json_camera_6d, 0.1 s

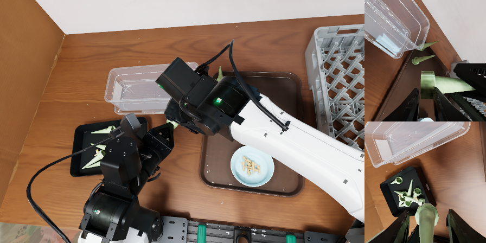R -5 -17 590, -29 4 96, 85 46 24, 37. L -36 17 602, 40 -61 68, 46 -50 -73, 13. Camera 754, -19 -38 -91
{"right": {"position": [-0.005, -0.017, 0.590], "rotation": [0.434, -0.885, 0.168, 0.854, 0.463, 0.236], "gripper": 0.037}, "left": {"position": [-0.036, 0.017, 0.602], "rotation": [-0.790, -0.608, -0.082, 0.463, -0.502, -0.730], "gripper": 0.013}}

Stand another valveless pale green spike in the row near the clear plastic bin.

{"right": {"position": [-0.008, -0.018, 0.592], "rotation": [0.406, -0.895, 0.182, 0.862, 0.442, 0.250], "gripper": 0.038}, "left": {"position": [-0.036, 0.017, 0.602], "rotation": [-0.790, -0.608, -0.083, 0.463, -0.503, -0.730], "gripper": 0.007}}
